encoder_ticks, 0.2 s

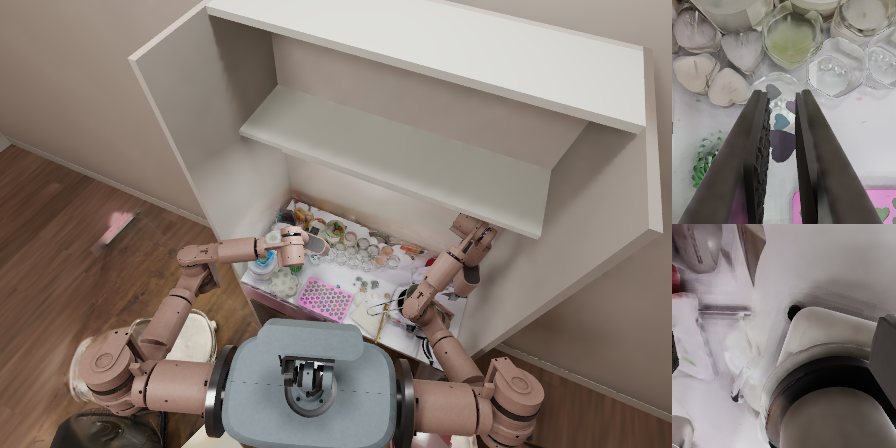R joints 150 -106 -53 -82 132 -123 -128, 422 -420 131, 0 1 -100, -100 2 0, 82. L joints 15 94 -6 -78 -53 81 -61, 536 61 126, 38 -14 -92, -34 -94 0, 10. Camera -103 -38 1274, 54 2 -84, 7 -100 2
3759,843,1447,1111,3548,650,587,82,2217,3112,1981,1162,1441,2975,1353,10

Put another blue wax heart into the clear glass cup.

3759,843,1447,1111,3548,650,587,82,2224,3116,1990,1183,1445,2956,1363,5
